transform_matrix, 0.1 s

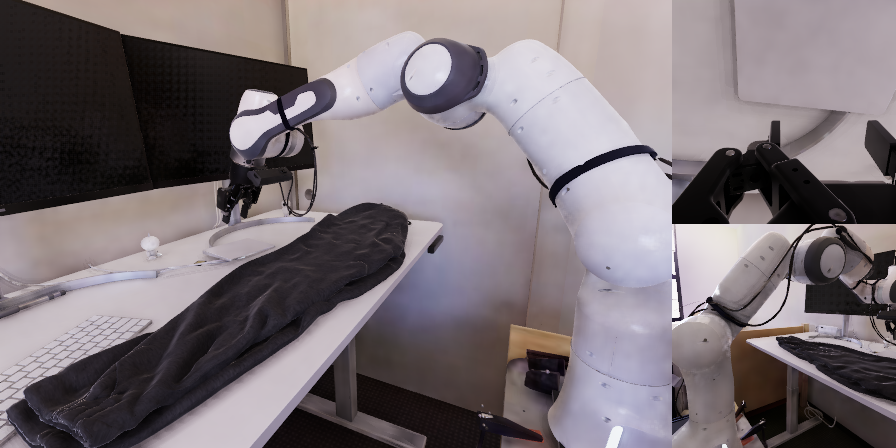R 825 -113 96, 38 1 -93, 0 100 2, 64. Camera 148 534 297, 47 -85 -25, -88 -47 -4
matrix: -0.925 0.001 0.379 0.825 0.007 1.000 0.014 -0.113 -0.379 0.016 -0.925 0.096; gripper: 0.064

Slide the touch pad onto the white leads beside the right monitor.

matrix: -0.896 0.018 0.443 0.861 0.015 1.000 -0.011 -0.104 -0.443 -0.003 -0.896 0.072; gripper: 0.071
